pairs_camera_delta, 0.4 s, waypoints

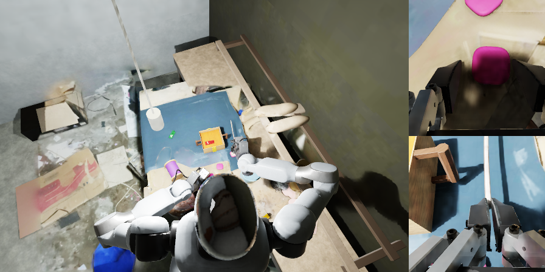R 191 39 1446, -8 -33 94, 99 -10 5, 6. L 34 241 1385, 51 -8 86, 72 58 -38, 53. Camera 1342, -2 -50 -87

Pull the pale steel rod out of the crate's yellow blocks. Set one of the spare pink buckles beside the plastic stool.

R: position x=+0 y=+6 z=+15 rotation rx=-0.2 ry=+0.5 rz=-0.2 grip=-6 | L: position x=+1 y=+0 z=+0 rotation rx=-0.1 ry=+0.0 rz=+0.1 grip=+1
